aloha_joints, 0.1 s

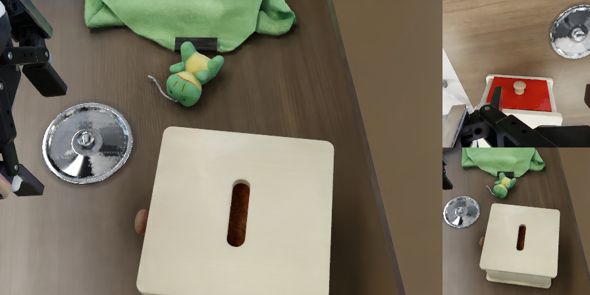R joints -4 9 -15 -144 0 168 -11, 497 -175 152, 21 -11 -97, 13 99 -8, 89. Camera 626 -397 572, 2 44 -90, 100 -7 -1
[-0.069, 0.161, -0.259, -2.515, -0.004, 2.932, -0.190, 1.00]

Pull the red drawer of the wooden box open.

[-0.096, 0.311, -0.244, -2.419, 0.026, 3.012, -0.186, 1.00]
